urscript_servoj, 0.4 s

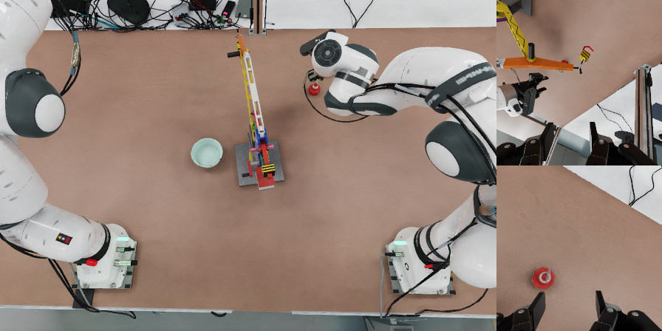R joints 60 22 -32 -118 -36 153 40, 613 -251 172, 52 -24 -82, 27 -87 42, 61. L joints -20 21 7 -72 -43 108 -130, 677 201 501, 13 -66 -74, 85 46 -27, 44. Camera -124 9 1060, 38 3 -93, 2 -100 -3
servoj([1.0459, 0.3905, -0.5559, -2.0595, -0.6345, 2.6617, 0.6990]) # right
rq_move(79) # right
servoj([-0.3522, 0.3592, 0.1196, -1.2602, -0.7517, 1.8768, -2.2642]) # left
rq_move(129) # left

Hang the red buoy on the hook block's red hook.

servoj([1.3431, 0.4805, -0.9137, -2.1902, -1.3467, 2.8818, 1.6446]) # right
rq_move(71) # right
rq_move(128) # left
